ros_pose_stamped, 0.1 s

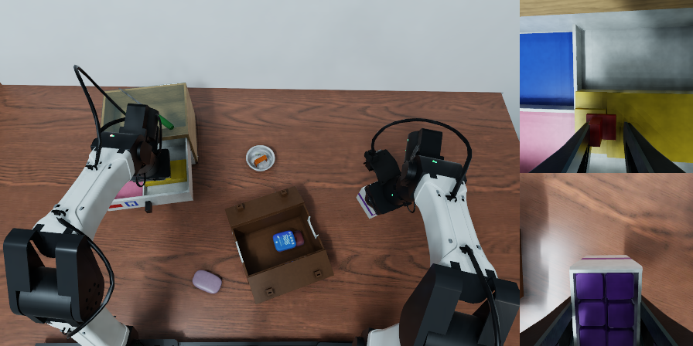R 342 -297 130, 26 13 -96, 42 -91 -1, 44. L 407 239 130, 32 13 -94, 15 -99 -9, 27. Camera 18 -35 879, 46 1 -89, 2 -100 -1
right_pose: {position: {x: 0.3423, y: -0.2972, z: 0.1300}, orientation: {x: -0.966, y: -0.210, z: -0.144, w: 0.037}}
right_gripper: {position: 0.0437}
left_pose: {position: {x: 0.4068, y: 0.2394, z: 0.1297}, orientation: {x: -0.982, y: -0.066, z: -0.166, w: 0.055}}
left_gripper: {position: 0.0270}

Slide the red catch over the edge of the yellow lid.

right_pose: {position: {x: 0.3459, y: -0.3097, z: 0.0967}, orientation: {x: -0.973, y: -0.177, z: -0.144, w: 0.027}}
right_gripper: {position: 0.0000}
left_pose: {position: {x: 0.4038, y: 0.2365, z: 0.1377}, orientation: {x: -0.982, y: -0.067, z: -0.168, w: 0.055}}
left_gripper: {position: 0.0275}
